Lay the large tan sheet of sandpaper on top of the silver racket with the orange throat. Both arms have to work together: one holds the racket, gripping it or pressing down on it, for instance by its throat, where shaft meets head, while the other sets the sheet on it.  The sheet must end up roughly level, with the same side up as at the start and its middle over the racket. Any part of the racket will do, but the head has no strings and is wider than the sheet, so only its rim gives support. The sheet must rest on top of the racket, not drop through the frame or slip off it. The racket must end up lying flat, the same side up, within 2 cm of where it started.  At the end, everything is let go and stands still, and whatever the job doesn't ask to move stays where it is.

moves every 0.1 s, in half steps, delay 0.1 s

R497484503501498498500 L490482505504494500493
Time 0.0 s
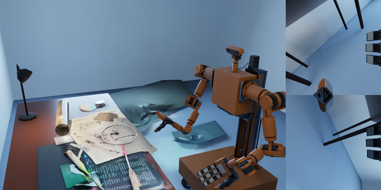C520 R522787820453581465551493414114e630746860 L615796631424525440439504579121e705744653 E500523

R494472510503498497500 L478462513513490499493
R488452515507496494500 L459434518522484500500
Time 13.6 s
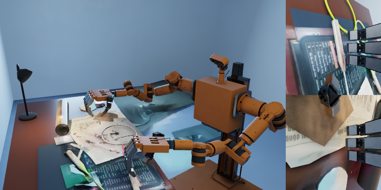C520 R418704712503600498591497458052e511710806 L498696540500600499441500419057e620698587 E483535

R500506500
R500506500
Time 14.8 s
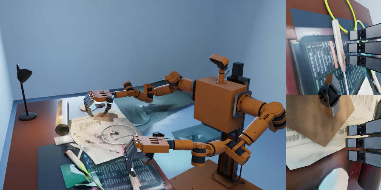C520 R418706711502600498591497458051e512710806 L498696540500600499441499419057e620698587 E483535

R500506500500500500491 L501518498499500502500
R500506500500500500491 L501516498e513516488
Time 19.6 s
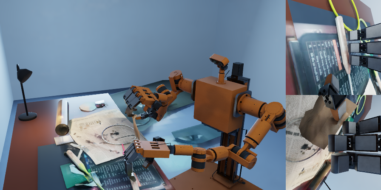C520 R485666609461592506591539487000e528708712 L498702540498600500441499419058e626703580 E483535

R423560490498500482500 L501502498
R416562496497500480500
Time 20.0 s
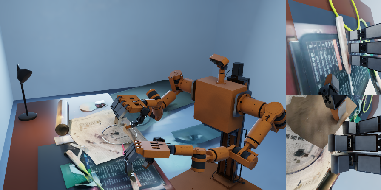C520 R470678605475597504596525486000e526709715 L498702540498600500441499420058e627703579 E483535

R438576495494500470500
R454568497497500475500 L500502500
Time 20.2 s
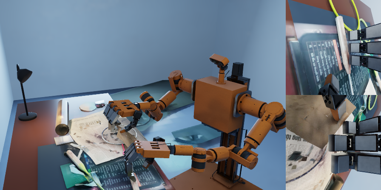C520 R462687605485599502598515486000e525709716 L498702540498600500441499420058e627703579 E483535

R466558500498500482500
R477544500498500489500
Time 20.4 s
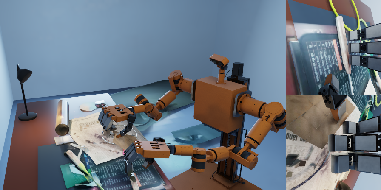C520 R457694605494600502599506485000e524709717 L498702540498600500441499420058e627703579 E483535

R485532499498500493500
R492522499e513506494
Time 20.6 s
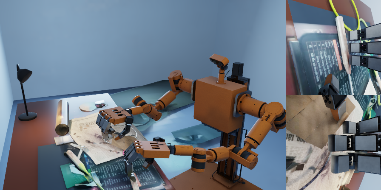C520 R456698605498600500599503486000e524710717 L498702540498600500441499420058e627703579 E483535

R496514500500500496500e515506493 L500504500
R500506500 L502504501
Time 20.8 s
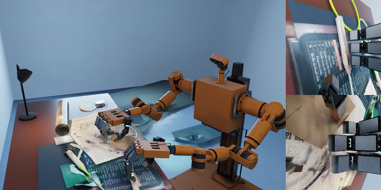C520 R454700605499600500599501485000e525710717 L498702540498600500441499420058e627703579 E483535

hold
hold
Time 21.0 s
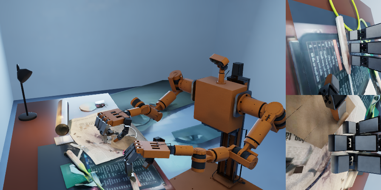C520 R454700605500600500599500485000e525710717 L498702540498600500441499419058e627704579 E483535

hold
hold
R497500492 L500500500
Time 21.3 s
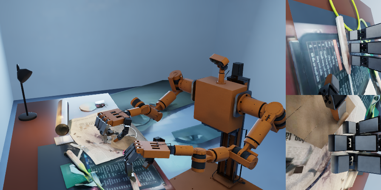C520 R454700605500600500599500485000e526710717 L498702540498600500441499419058e627704579 E483535

R493500485 L500500500
R495502490500500500528 L500498500
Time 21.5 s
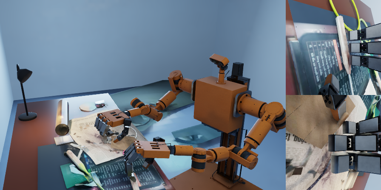C520 R454701604501600500599499486000e526710716 L498702540498600500441499419058e627704579 E483535

R499502497499500502528
R500502500500500500529
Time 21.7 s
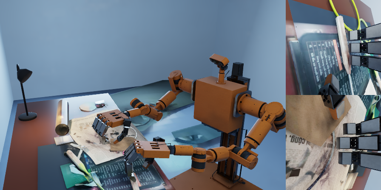C520 R454701603500600500599500486025e526709716 L498702540498600500441499419058e627704579 E483535

R500500500500500500518
R500496500500500500513e512500492
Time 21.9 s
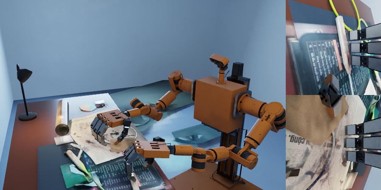C520 R453701603500600500599500486045e526709716 L498702540498600500441499419058e627703579 E483535

R500492500500500500507e512498490
R499478502500500500505
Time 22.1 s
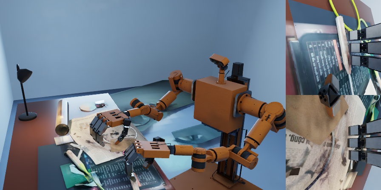C520 R453700603500600500599500485057e527709715 L498702540499600499441499419058e627703579 E483535

R495468509500500500505
R487458529500500500508 L500488500
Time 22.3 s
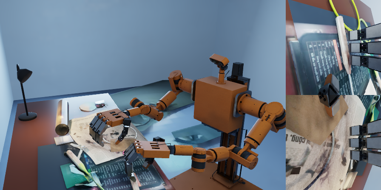C520 R454699603500600501599500486062e526708714 L498702540499600500441499419058e627703579 E483535

R480448548500500500509 L500474500
R473448571500500500506 L507454498
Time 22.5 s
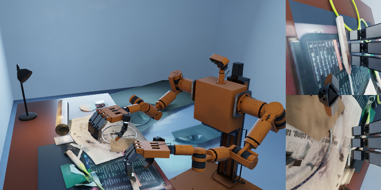C520 R452693607500600501599500486070e524707716 L499702540499600500441500419058e627703578 E483535

R468446589498500499505 L513440501
R470456585 L515438499498498499510
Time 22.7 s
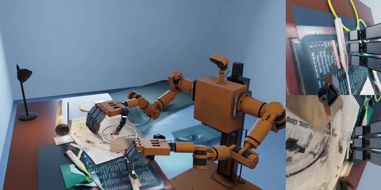C520 R449687615500600500599500486075e519707720 L500697540499600501441500419058e627702577 E483535

R476468574e480506531 L518444498498498499510
R483480556501500498505e491506518 L514460497
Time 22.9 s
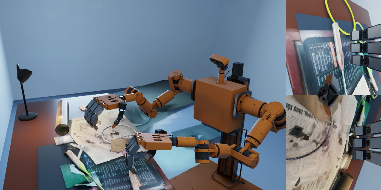C520 R445682625500600500599500485076e515707724 L501690540500600501441500419066e626701576 E483535

R488488536501500498505 L511472498498500499505
R493494519 L506486500
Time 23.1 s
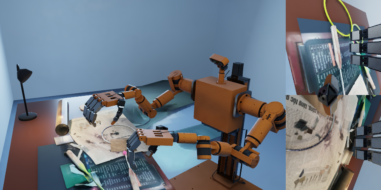C520 R444680630500600500599500485081e515708726 L502686541500600500441500419068e626700575 E483535

R498498506
hold
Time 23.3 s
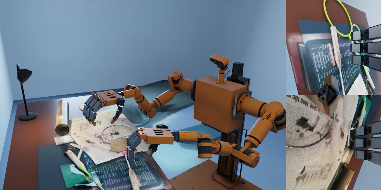C520 R443680632500600501599500485080e514708727 L503685541500600500441500419070e626699575 E483535

hold
hold
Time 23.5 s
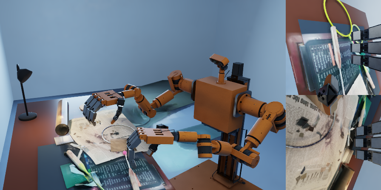C520 R443680632500600501599500485081e514708727 L503685541500600500441500419070e626699575 E483535

hold
hold
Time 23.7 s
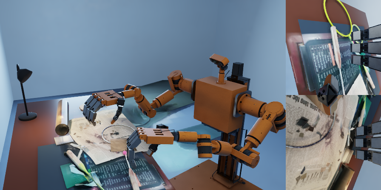C520 R443680632500600501599500485081e514708727 L503685541500600500441500419070e626699575 E483535

hold
hold
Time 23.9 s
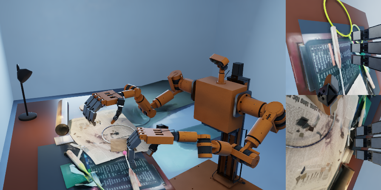C520 R443680632500600501599500485081e514708727 L503685541500600500441500419070e626699575 E483535

hold
hold
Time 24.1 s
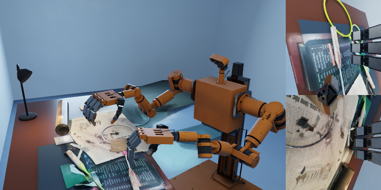C520 R443680632500600501599500485081e514708727 L503685541500600500441500419070e626699575 E483535

hold
hold
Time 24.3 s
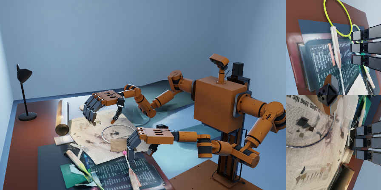C520 R443680632500600501599500485081e514708727 L503685541500600500441500419070e626699575 E483535

hold
hold
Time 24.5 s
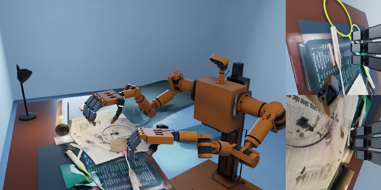C520 R443680632500600501599500485081e514708727 L503685541500600500441500419070e626699575 E483535

done
